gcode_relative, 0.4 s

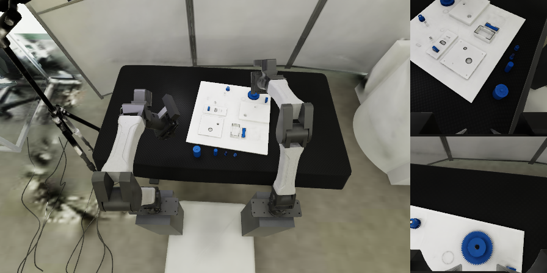R 547 -215 79, 66 4 -75, 6 -100 0, 47. L 259 178 168, 27 -61 -75, -91 -41 0, 30. Camera -175 28 955, 47 2 -88, 2 -100 -1

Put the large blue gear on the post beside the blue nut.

T1 G91 G1 X15.2 Y3.0 Z-17.4 A0.0 B0.0 C0.0 S46.4
T2 G91 G1 X0.0 Y0.0 Z0.0 A0.0 B0.0 C0.0 S29.8
